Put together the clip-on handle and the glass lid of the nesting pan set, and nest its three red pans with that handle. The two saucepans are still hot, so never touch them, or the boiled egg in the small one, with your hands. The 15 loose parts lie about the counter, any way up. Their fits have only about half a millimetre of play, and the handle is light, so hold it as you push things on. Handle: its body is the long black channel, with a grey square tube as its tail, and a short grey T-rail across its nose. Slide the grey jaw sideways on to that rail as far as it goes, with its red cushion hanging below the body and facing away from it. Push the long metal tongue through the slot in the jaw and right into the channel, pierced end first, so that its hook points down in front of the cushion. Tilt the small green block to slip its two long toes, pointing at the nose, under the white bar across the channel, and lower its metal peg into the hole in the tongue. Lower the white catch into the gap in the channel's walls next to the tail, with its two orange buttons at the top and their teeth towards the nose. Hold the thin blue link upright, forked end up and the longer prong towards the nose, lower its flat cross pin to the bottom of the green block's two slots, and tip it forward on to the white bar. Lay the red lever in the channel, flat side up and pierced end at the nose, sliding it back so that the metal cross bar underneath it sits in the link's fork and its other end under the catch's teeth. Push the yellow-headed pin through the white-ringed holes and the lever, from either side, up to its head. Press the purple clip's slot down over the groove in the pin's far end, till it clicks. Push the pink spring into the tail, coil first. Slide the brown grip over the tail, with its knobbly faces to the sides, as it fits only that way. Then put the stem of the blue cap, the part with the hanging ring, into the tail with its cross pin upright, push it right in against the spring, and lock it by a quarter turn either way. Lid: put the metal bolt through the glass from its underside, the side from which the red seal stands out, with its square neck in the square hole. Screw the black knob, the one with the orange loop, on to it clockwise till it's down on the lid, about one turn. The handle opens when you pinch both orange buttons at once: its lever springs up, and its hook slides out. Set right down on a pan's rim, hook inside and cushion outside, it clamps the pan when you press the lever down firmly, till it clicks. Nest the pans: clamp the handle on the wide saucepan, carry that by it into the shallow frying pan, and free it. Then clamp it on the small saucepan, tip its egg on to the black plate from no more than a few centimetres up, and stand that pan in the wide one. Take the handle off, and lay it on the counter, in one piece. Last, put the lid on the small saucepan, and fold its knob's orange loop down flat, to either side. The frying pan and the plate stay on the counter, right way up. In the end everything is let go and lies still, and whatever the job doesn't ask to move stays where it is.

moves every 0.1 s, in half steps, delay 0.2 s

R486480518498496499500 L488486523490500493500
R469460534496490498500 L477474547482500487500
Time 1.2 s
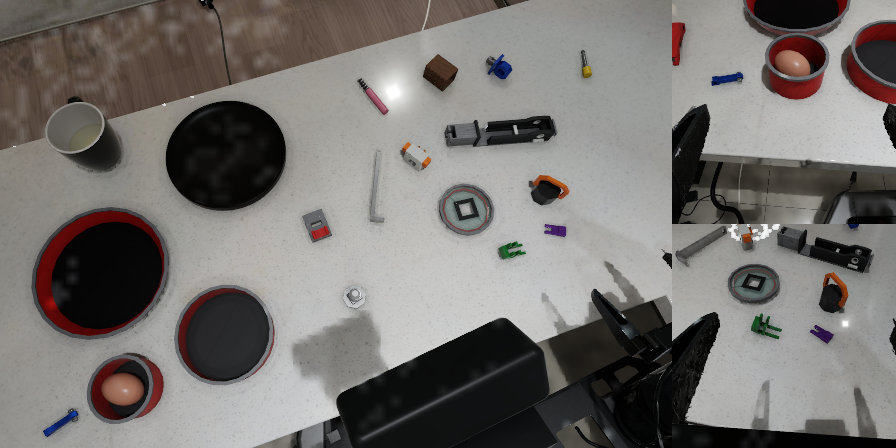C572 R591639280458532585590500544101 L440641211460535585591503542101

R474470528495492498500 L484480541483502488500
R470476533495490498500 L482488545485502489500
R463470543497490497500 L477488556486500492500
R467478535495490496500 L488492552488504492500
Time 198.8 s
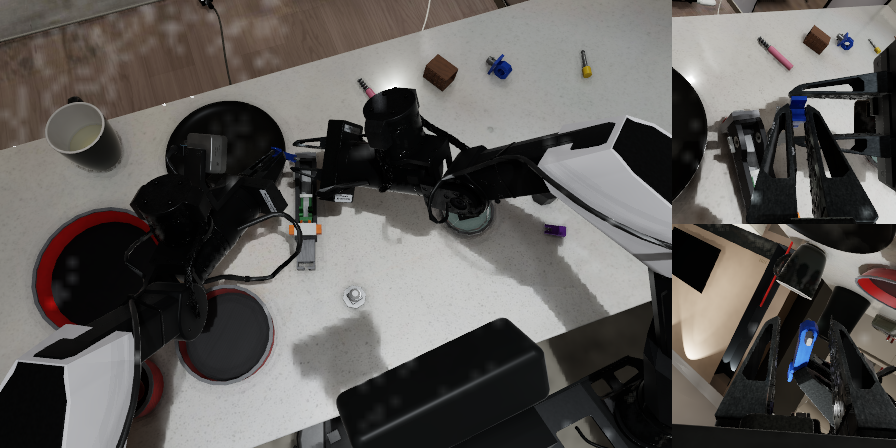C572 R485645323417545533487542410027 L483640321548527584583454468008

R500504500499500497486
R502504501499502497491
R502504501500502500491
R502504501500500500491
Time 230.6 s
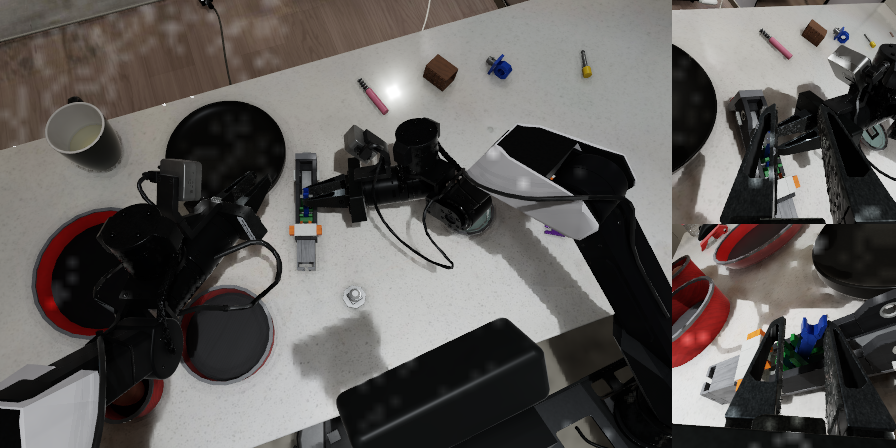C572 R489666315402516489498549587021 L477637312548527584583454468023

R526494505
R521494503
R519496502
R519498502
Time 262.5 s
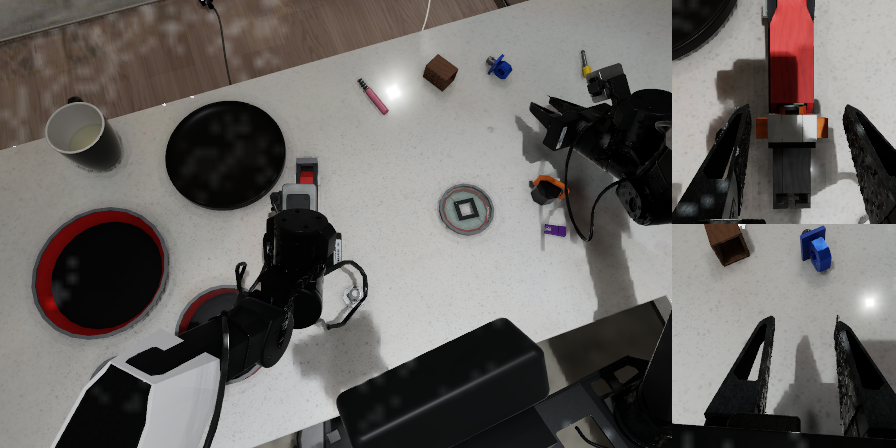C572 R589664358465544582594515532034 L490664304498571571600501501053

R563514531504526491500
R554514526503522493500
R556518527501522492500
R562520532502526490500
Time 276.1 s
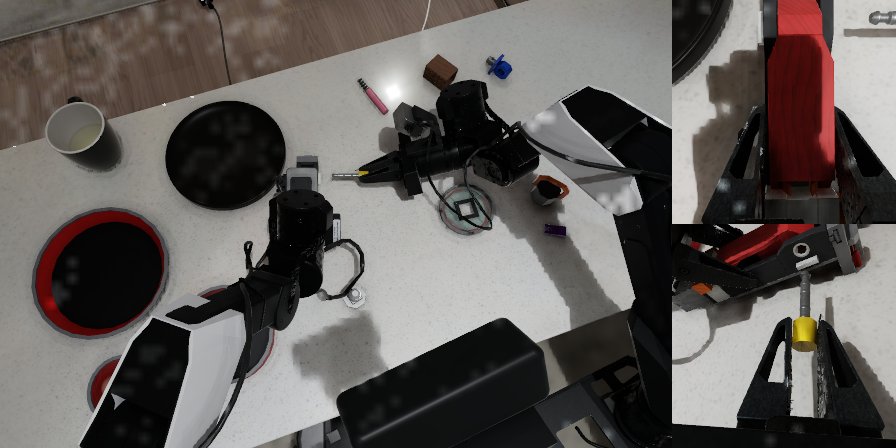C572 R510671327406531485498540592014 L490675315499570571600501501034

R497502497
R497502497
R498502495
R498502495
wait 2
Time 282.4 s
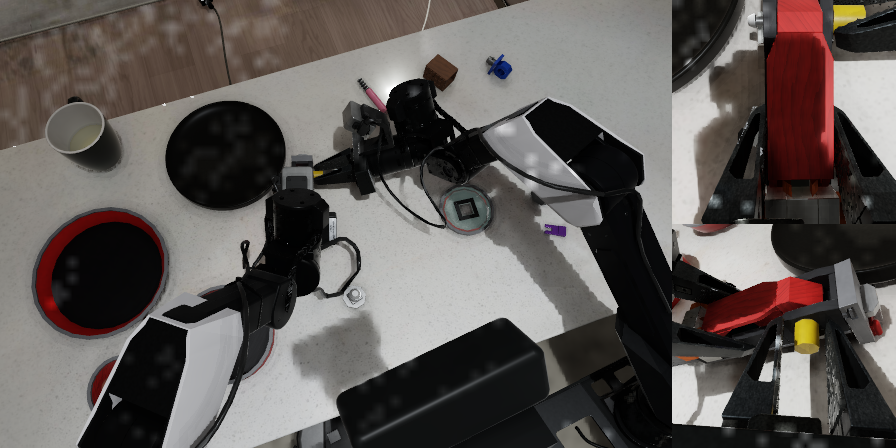C572 R492670326406531484498540591024 L488675315497570571600502503034

R528494506 L504500500
R533492508
R533490508
R531492509 L488500503
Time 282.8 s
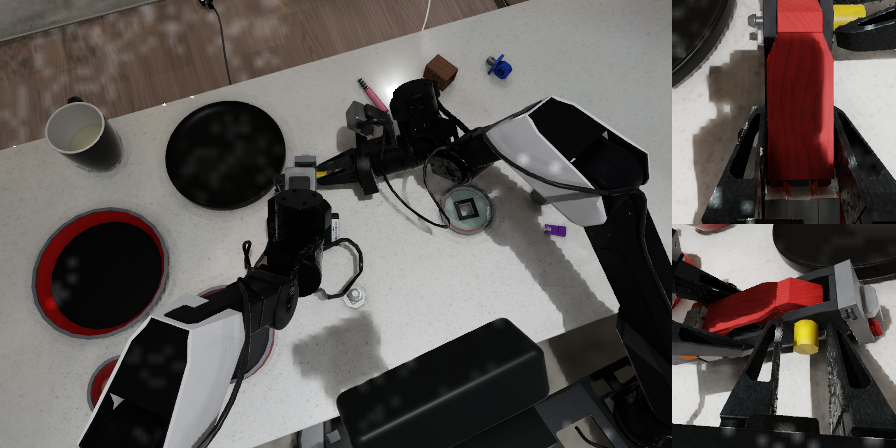C572 R494670326406531484498541591025 L490675315499570571600500500034

R527494508 L483500503
R525496507 L485500504
R524496504 L490498502
R524496504 L492498503
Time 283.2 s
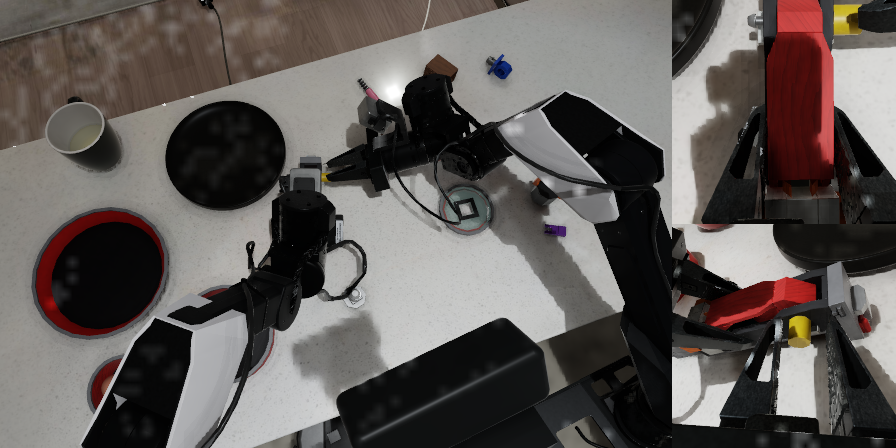C572 R498668327406531484498540591025 L491675314500570571600500500034

R524496506 L492498503
R517498506 L492498503
R514498504 L492498503
R510502502 L495500502
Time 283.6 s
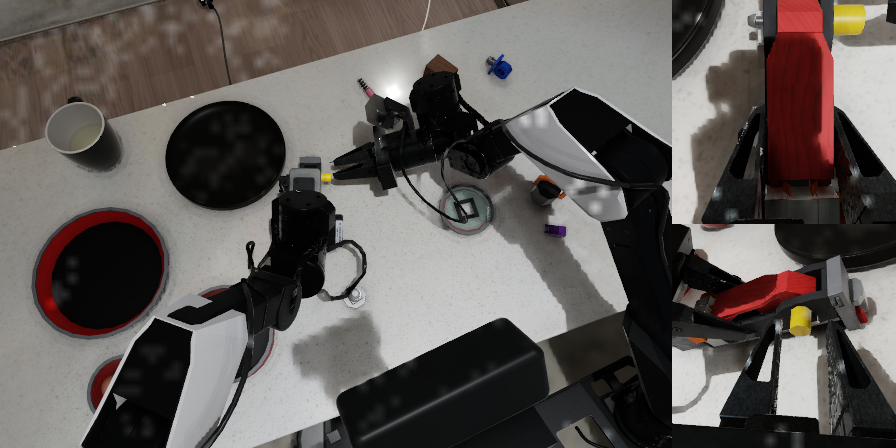C572 R500667328406530484498540592025 L491675315499570571600501500034

R510502502 L495500502
R510502502 L495498502
R510502502 L497500501
R507500503
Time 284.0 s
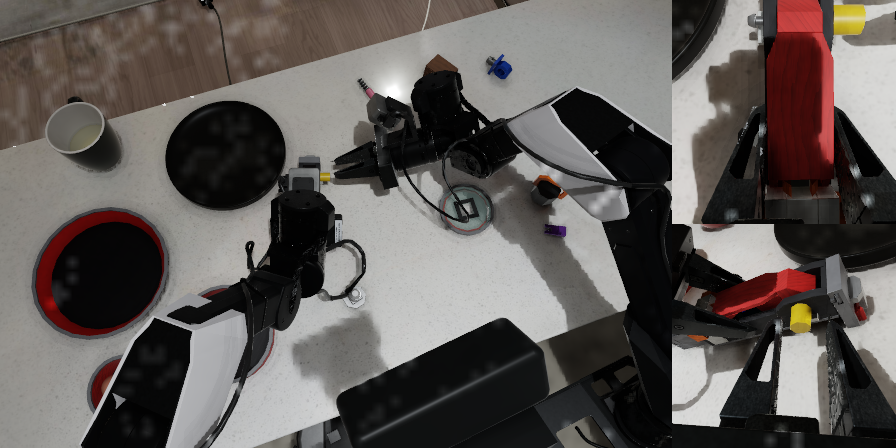C572 R501667328406530484498540592025 L490675315499570571600501501034

hold
hold
hold
hold
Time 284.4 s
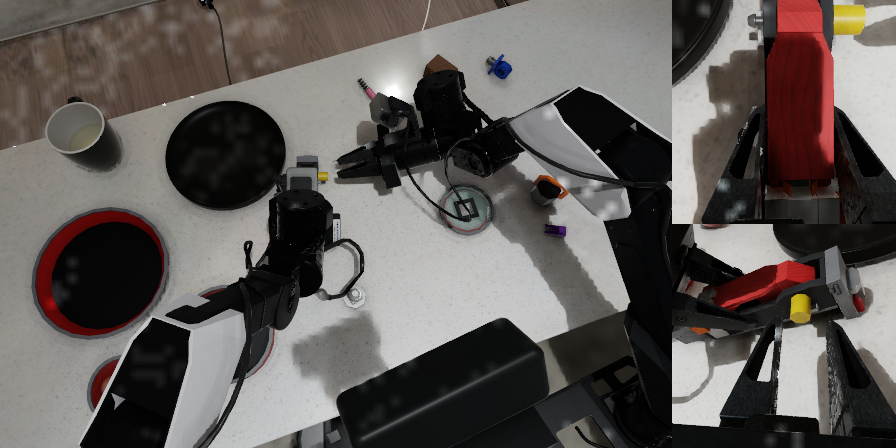C572 R501667328406531484498540591025 L490675315499570571600501501034

hold
R528492506 L504484500
R556484512 L504468500
R550486516 L505470498
R548484515 L518460480501512498490
R554482511 L529446460501520498490
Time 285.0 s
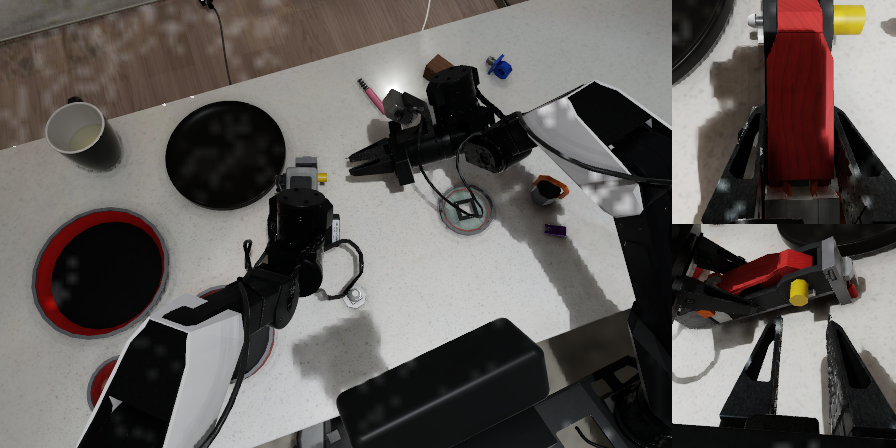C572 R509665330406531485498540592025 L489674314497572569600503501034

R549486513 L529442465502520496490
R526492511 L537440466503522497490
R504498500 L542442460503526497490
R500502496 L545446459502526496490
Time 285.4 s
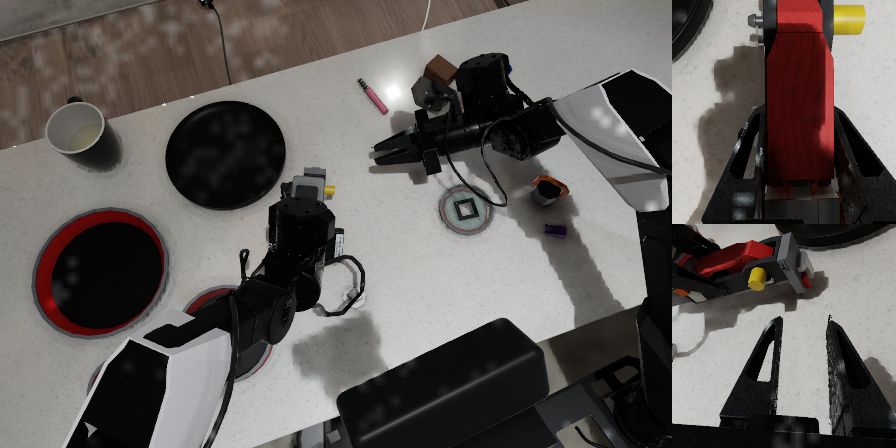C572 R517663332406531485498540592025 L492668307504574567599504490034

L551446459502530496490
L556448459502534496490
R497500497 L547456469502526495490
L554460474505526494490
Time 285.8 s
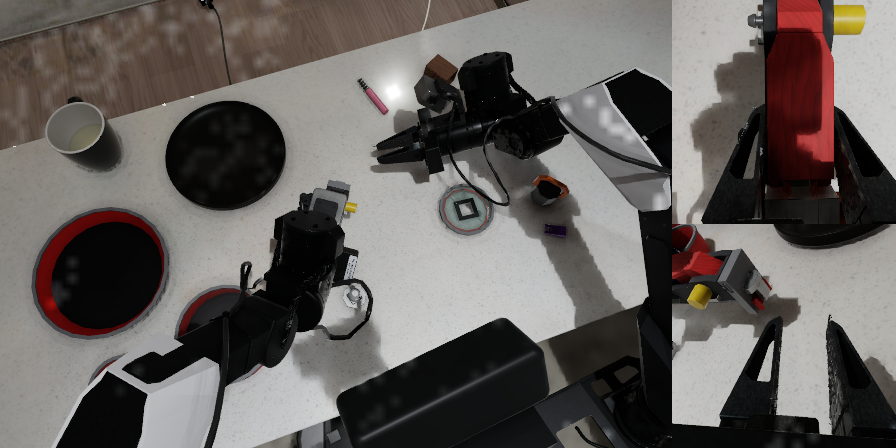C572 R517663332406531485498540592025 L500663297517576562595504470034

L562462473504532495490
L554466478502526495490
L558468482503526493490
L567470482505532494490
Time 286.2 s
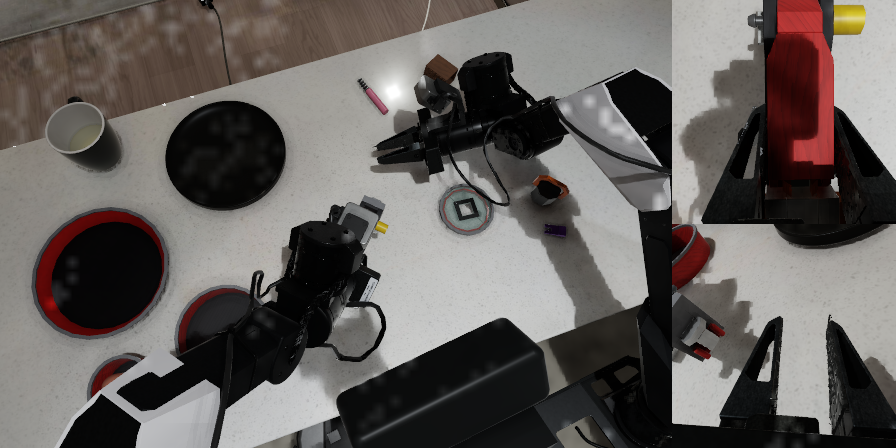C572 R517663332406531485498540592025 L509660291528577557588502453034

L559474485505524494490
L562480484502526495490
L571480484502532495490
L560478488505524494490
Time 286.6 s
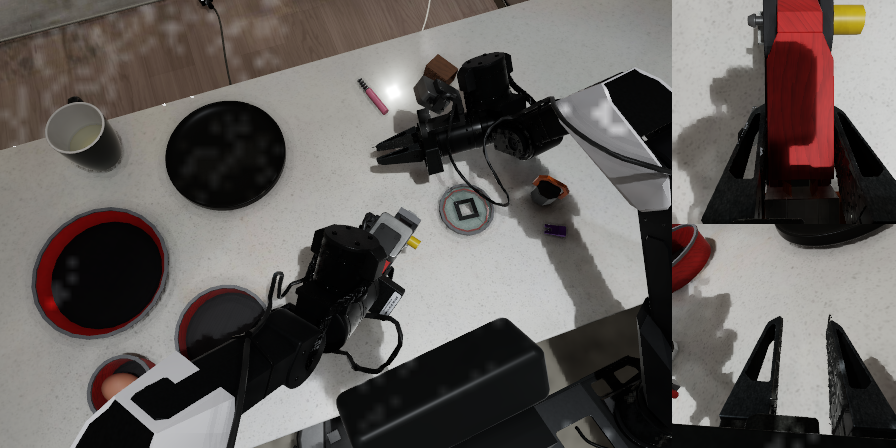C572 R517663332406531485498540592025 L518659287538577551579502439034

L564482489506526492490
L573484489506532492490
L564484494503524493490
L566492495503524493490
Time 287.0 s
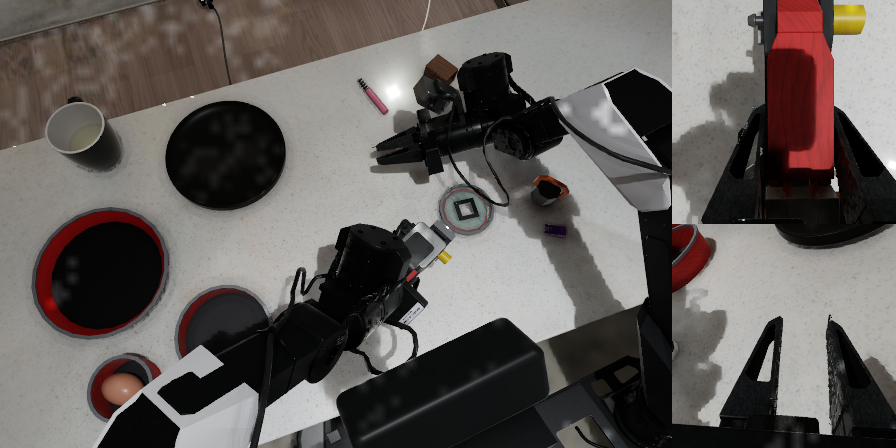C572 R517663332406531485498540592025 L529659285548576543566501425034

L575494499506530492490
L571494499506526492490
L572500502504524491490
L576502506504526491490
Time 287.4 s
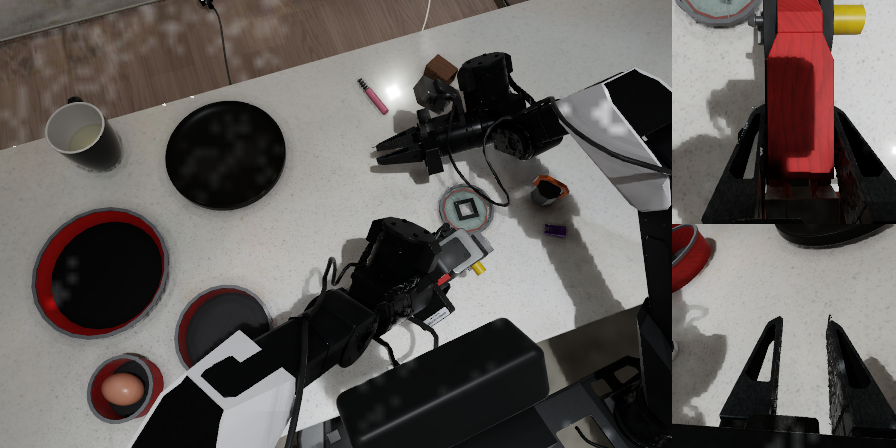C572 R517663332406531485498540592025 L541662283556576534552500415034

L579502509505526489490
L578508511505526489490
L574510516507522490490
L567508517506518492490
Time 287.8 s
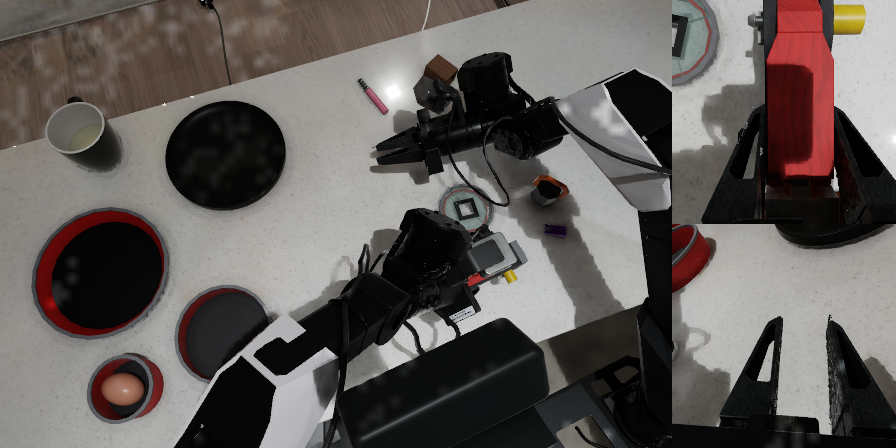C572 R517663332406531485498540592025 L553666284563573524537499407034

L557502510503516493490
L542502510504510491490
L528502510506506492490
L518502508505504494490
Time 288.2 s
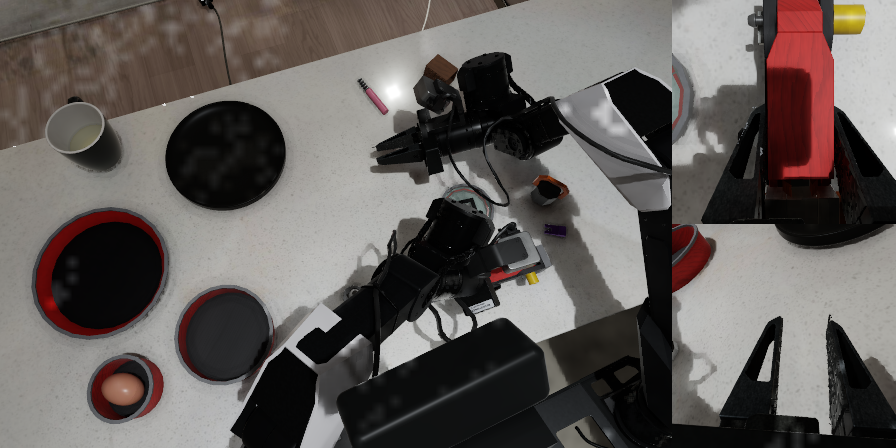C572 R517663332406531485498540592025 L562672287567572518528498404034

L516496509503504493490
L512492508503502493490
L506496505
L505500502
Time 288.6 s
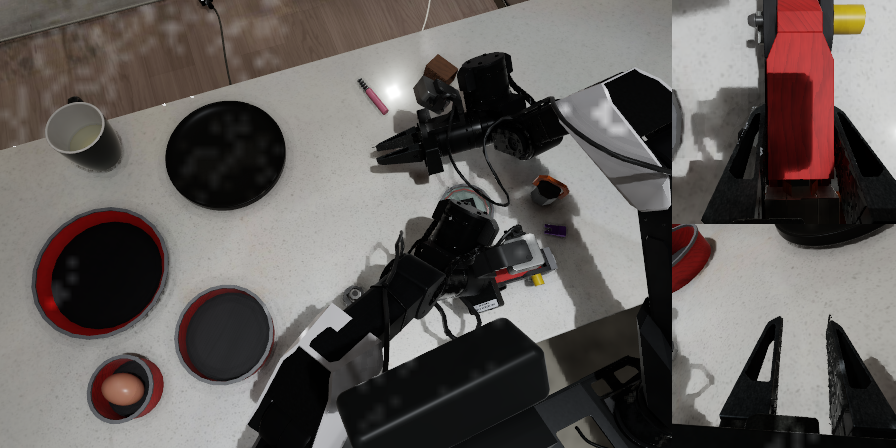C572 R517663332406531485498540592025 L564675287568571517526499403034

L504498502
L504500502
L504504502
L504504502
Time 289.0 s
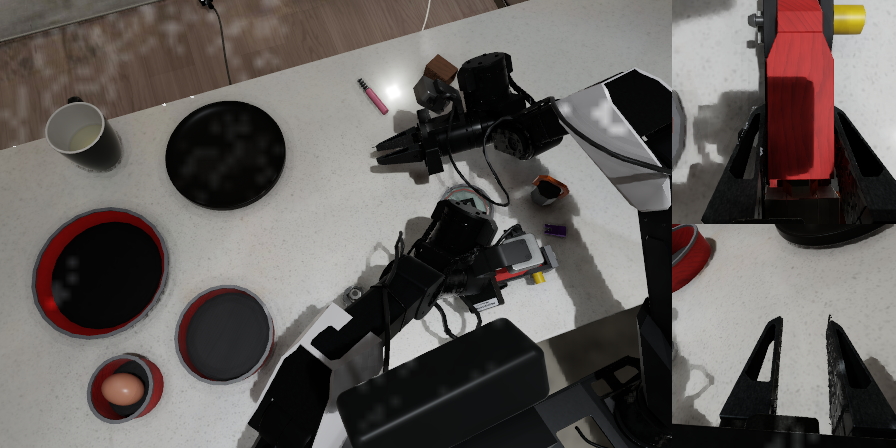C572 R517663332406531485498540592025 L565675288569570518526500403034

L502502501
hold
hold
hold
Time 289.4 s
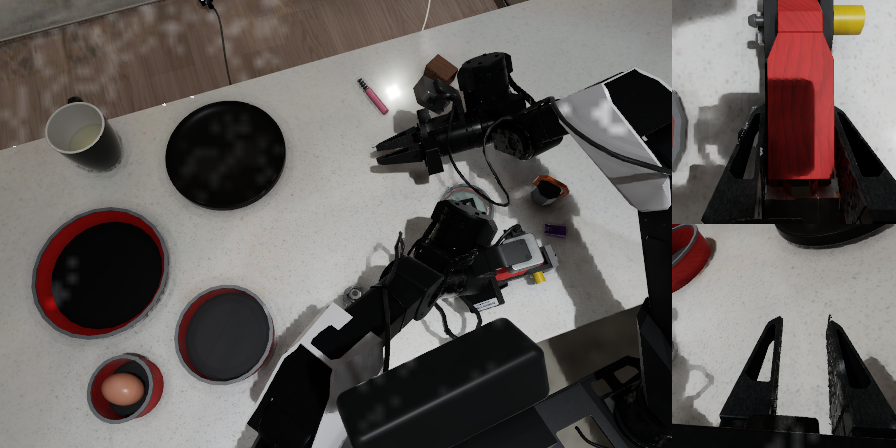C572 R517663332406531485498540592025 L565675288570569519526500403034

hold
L502502501500502500523
L500502500500502500523
L501504498499500502520
L501496498
L502494496
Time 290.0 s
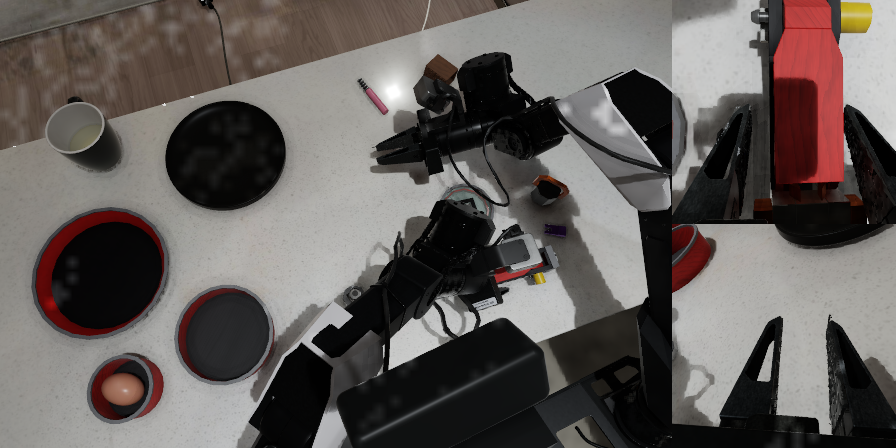C572 R517663332406531485498540592025 L565676288570569519525500403055

L502496496
L501496498
L500496500
L501494503
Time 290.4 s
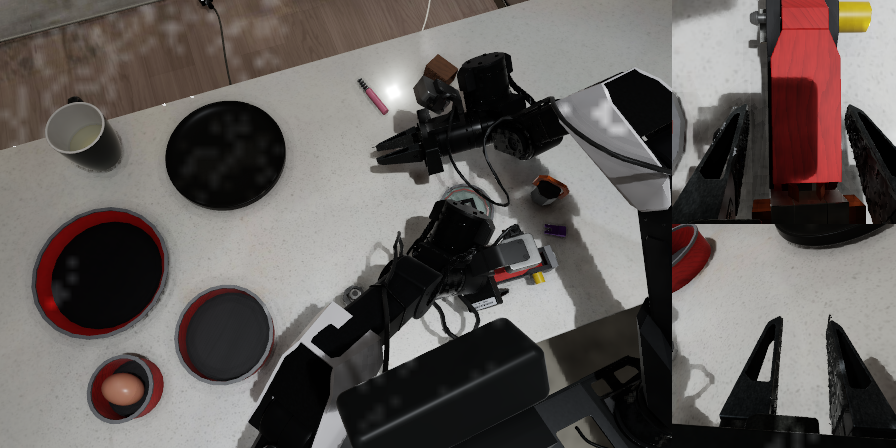C572 R517663332406531485498540592025 L564676288569570518525500403055

L496490500
L492484499
L483474499
L478466499
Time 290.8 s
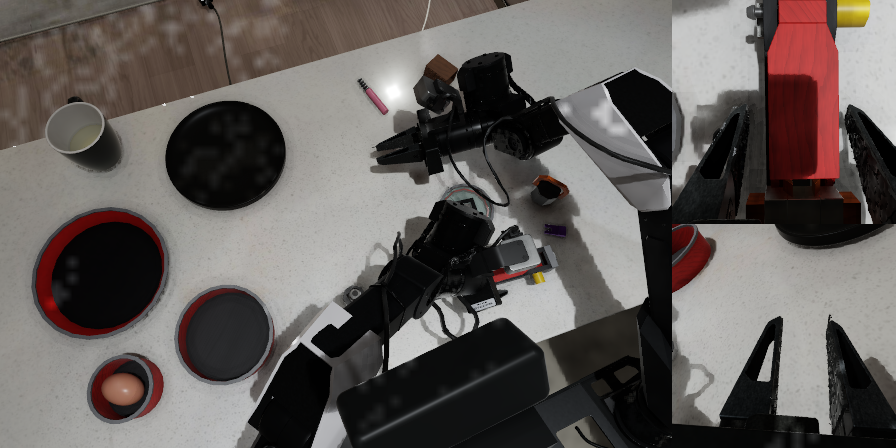C572 R517663332406531485498540592025 L564676287569570517525499403055

L467460496
L459454493
L470468498
L488482503
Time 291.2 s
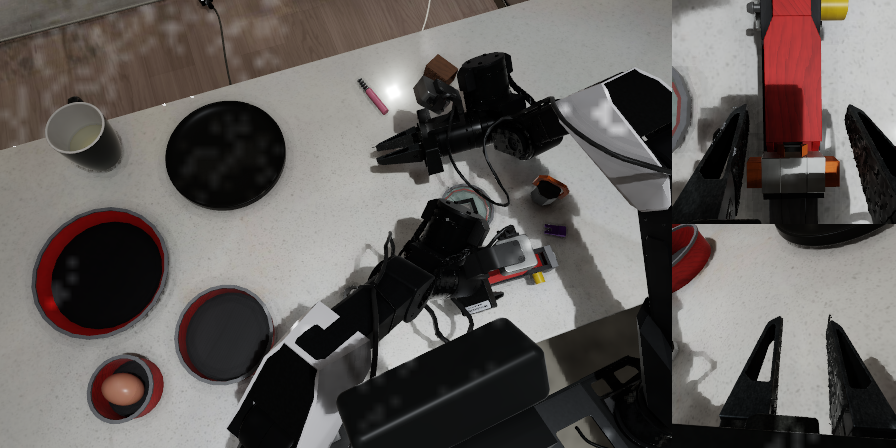C572 R517663332406531485498540592025 L559669285569571518525500403055

L499498502
L501504498
hold
hold
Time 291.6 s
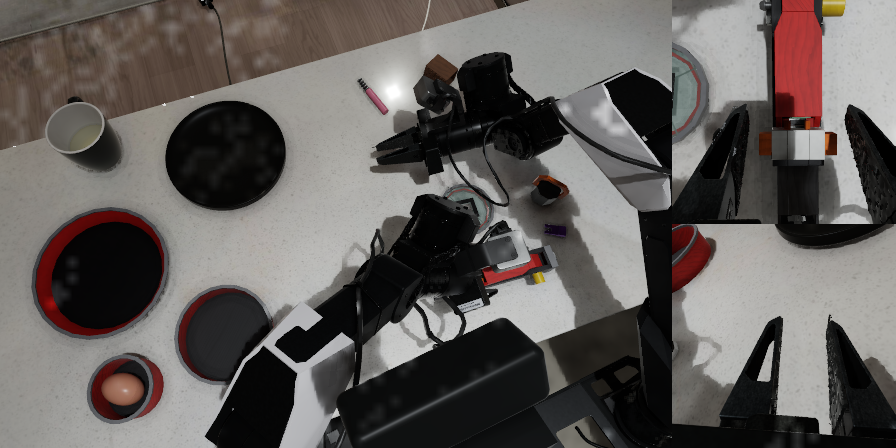C572 R517663332406531485498540592025 L557666286569570519526500403055

hold
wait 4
R525486494507502494511 L478484495501500494492
R550472485512506488511 L459468488501500492492
R561460486513508486507 L445456491501498492495
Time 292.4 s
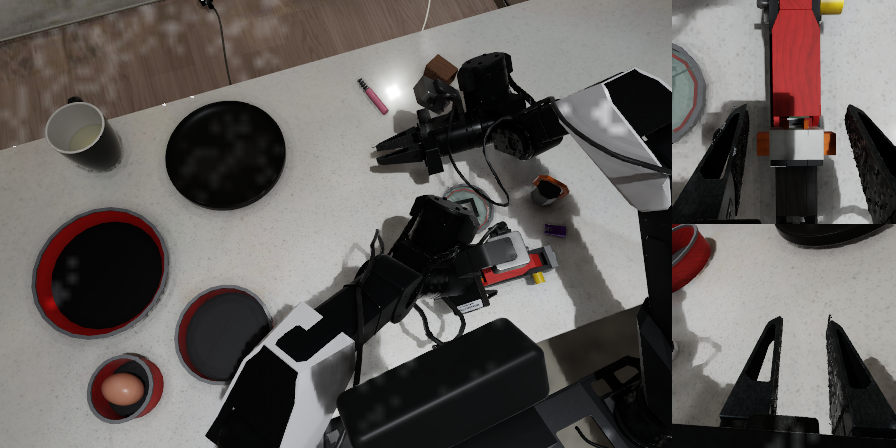C572 R517663331407532484498539592029 L557667285571569518525499403053

R567460488513508486500 L441462491505498489500
R571466484511506485500 L434482486503498488500
R571472484511506485500 L431498482501498492500
R573476484511506485500 L437516485501498494500
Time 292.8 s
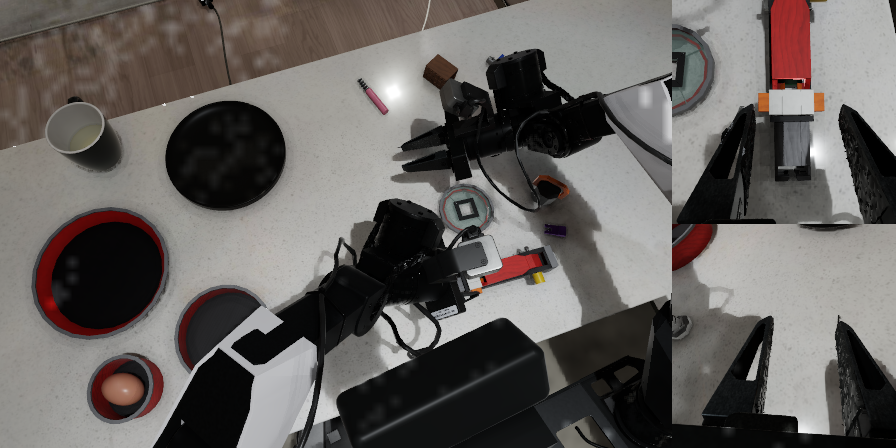C572 R529657327410542490504531595036 L546661282575563519525499403048

R574482483510506487500 L443528485501498492500
R574486483508506486500 L447536487501498492500
R574492483508506488500 L467524492
R576494482508506488500 L486508496
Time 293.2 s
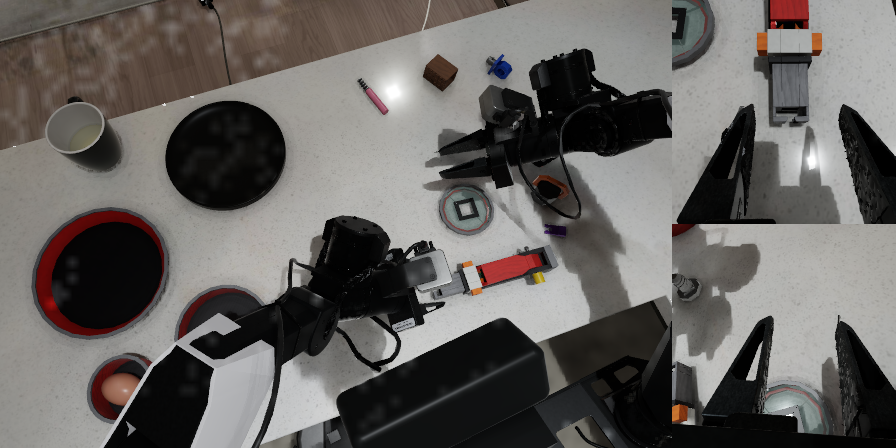C572 R542653323414550495508524597036 L535666280579558520525499403048

R574496481507506490500 L499494502
R574500481506504492500 L502490501
R574502481505504494500 L502492501
R574506483503506493500 L502492501
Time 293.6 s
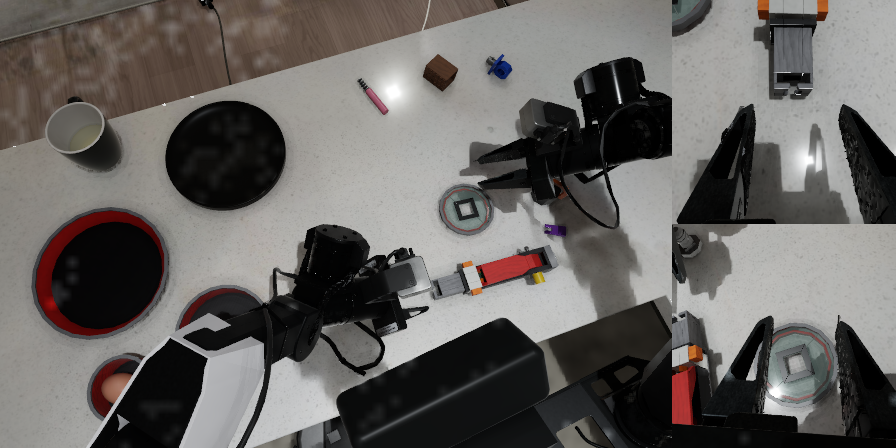C572 R556653319417556499510516598036 L533668279578559520526498404048

R572508482502506495500 L502496501
R574512481504506495500
R574514483502508496500
R573520480501508498500
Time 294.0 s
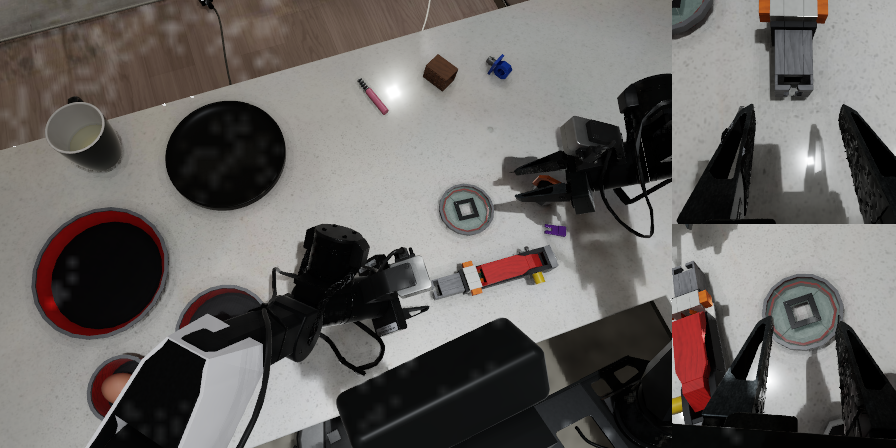C572 R569654314420559503512511599036 L533668279579558521526499404048

R573524480503508499500
R570526481500508500500
R569530483502508501500
R569536483501510503500
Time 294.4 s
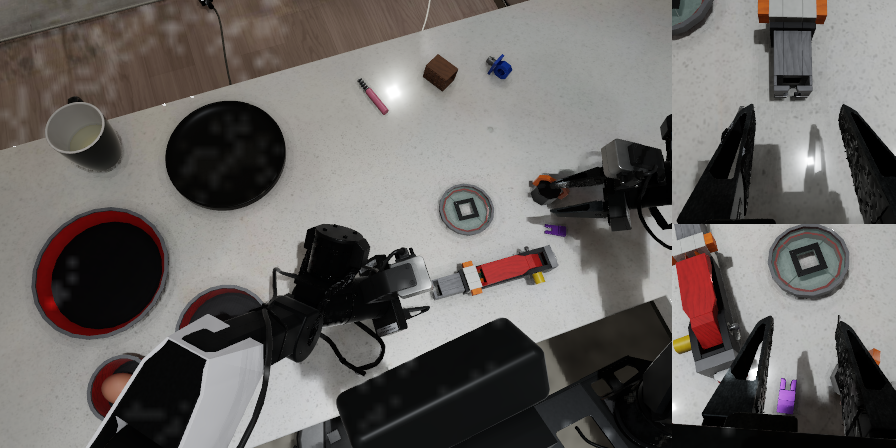C572 R582658310420560507513506599036 L533668279579558521526499403048

R565536483501510503500
R560538483501510503500
R552536486501508503500
R543532487498508504500
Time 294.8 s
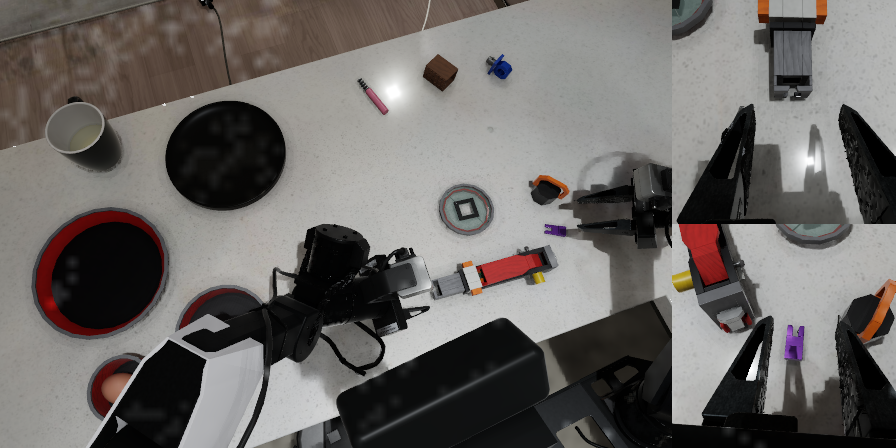C572 R594664307420559512515501599036 L533668279579558521526499403048

R534526489498508504500
R528522491499506502500
R519514493
R503512499
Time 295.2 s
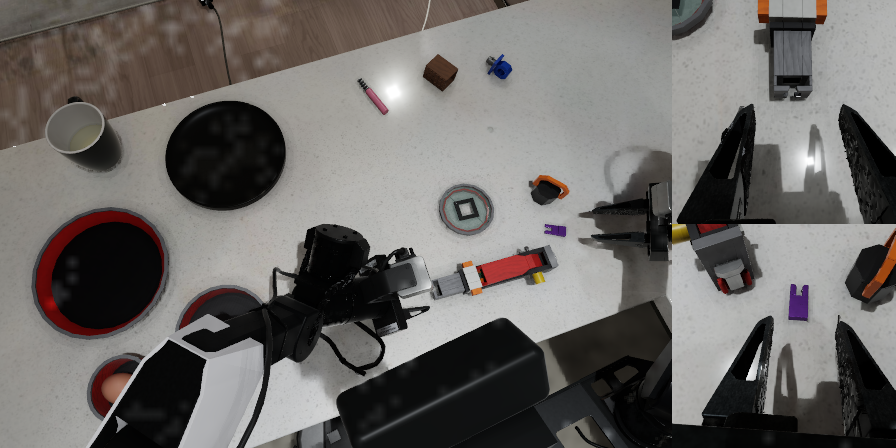C572 R600669305419557515518500598036 L533668279579558521526499403048

R493510501
R488510501
R486508502
R485506504
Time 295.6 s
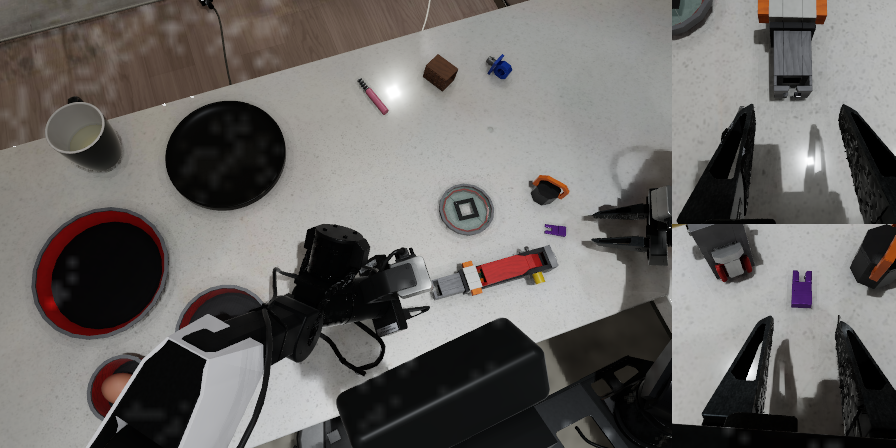C572 R600671305420558515520502598036 L533668279579558521526499403048

R486506502
R490504502
R496502500
hold
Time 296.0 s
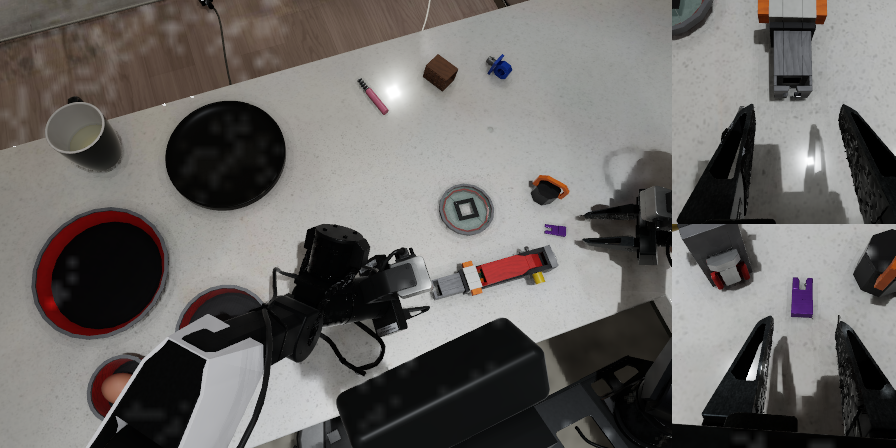C572 R598672305420558515519502598036 L533668279579558521526499403048

hold
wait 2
R488512503
R473524506502498501500
R468524503
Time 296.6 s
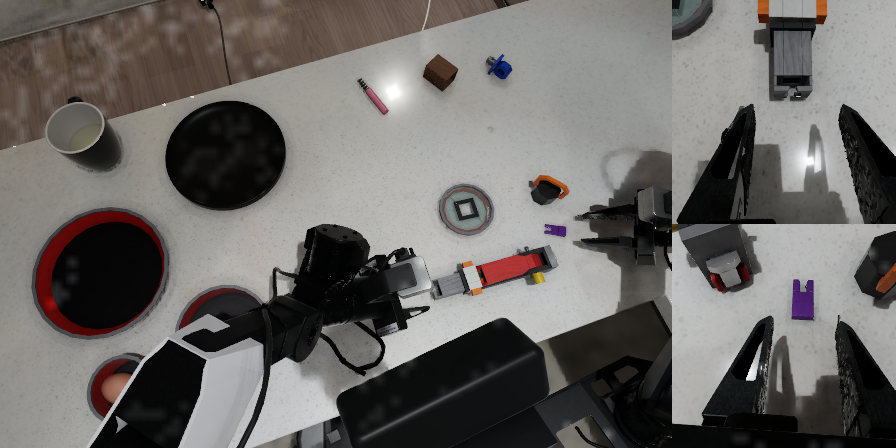C572 R597673306420558516521502598036 L533668279579558521526499403048

R473518501
R479514502
R479512502
R487506501
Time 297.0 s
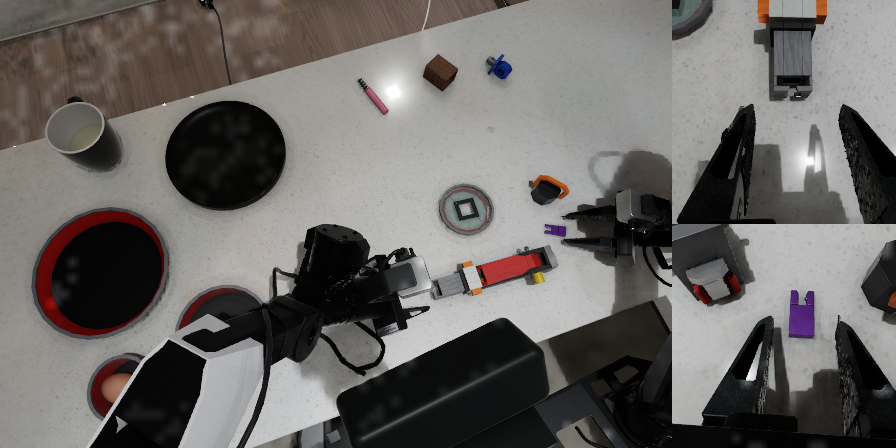C572 R592677307419557515519501598036 L533668279579558521526499403048

R494502499
R500500500500500500465
R500500500500500500465
R500500500500500500478
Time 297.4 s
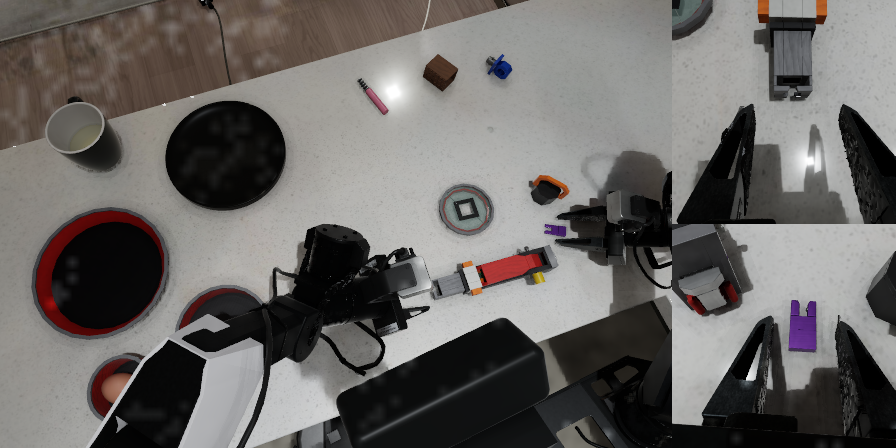C572 R591678307419557515518500598022 L533668279579558521526499403048

R500500500498500499486
R500500500500500500486
R500500500500500500486
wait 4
R502486501
R503472503503500499490
R504464506
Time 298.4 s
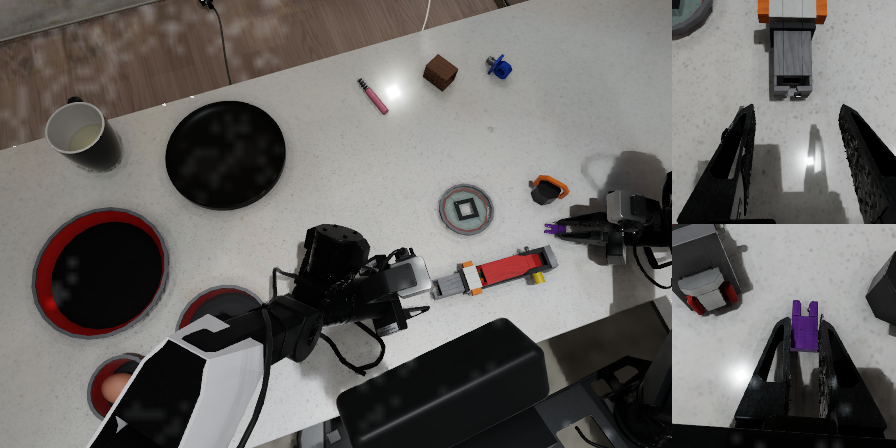C572 R590678306419557514519502598015 L533668279579558521526499403048

R506462507
R505476504
R505490504
R503498503
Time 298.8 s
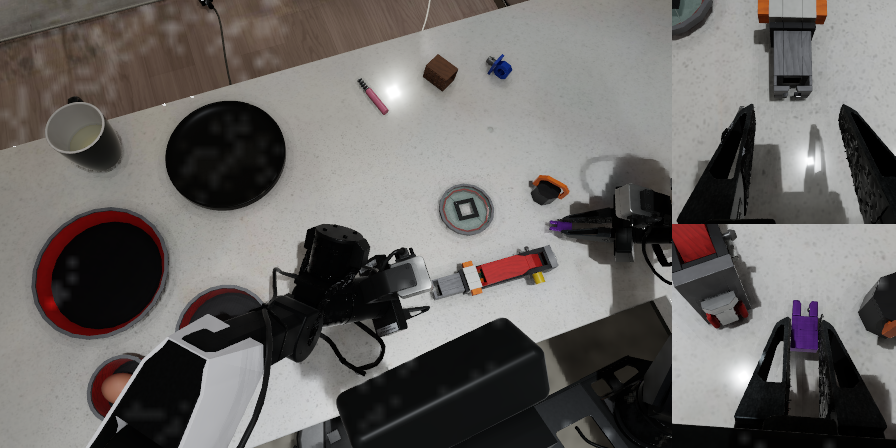C572 R590671307419557515518501598015 L533668279579558521526499403048

R504500502
R504500502
R504500502
hold
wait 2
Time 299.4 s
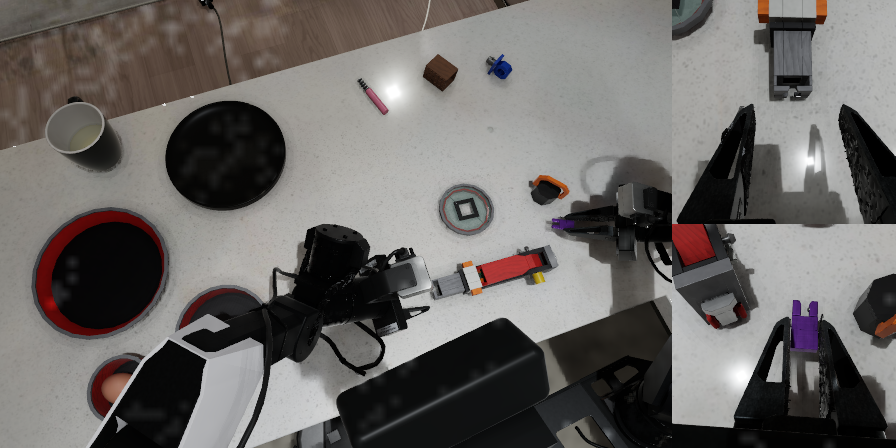C572 R591671307419557515519500598016 L533668279579558521526499403048

hold
L518508504
L536516507502500501500
L545524507
L540528505
L524520504
L519514506
